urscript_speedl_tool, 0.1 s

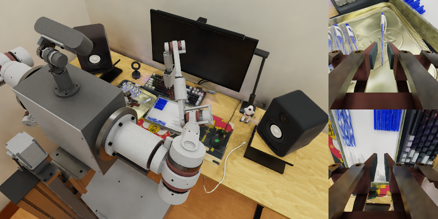R 46 950 859, 10 99 -4, 36 0 93, 14. L -168 1062 899, 56 76 32, 50 0 -87, 19. Camera 1081, 0 78 63, 100 0 0

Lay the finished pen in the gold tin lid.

speedl(in_tool([0.000, 0.000, 0.000, 0.00, 0.00, 0.00]), a=5) # right
rq_move(208) # right
speedl(in_tool([0.031, -0.002, -0.016, 0.00, 0.00, 0.00]), a=5) # left
rq_move(189) # left
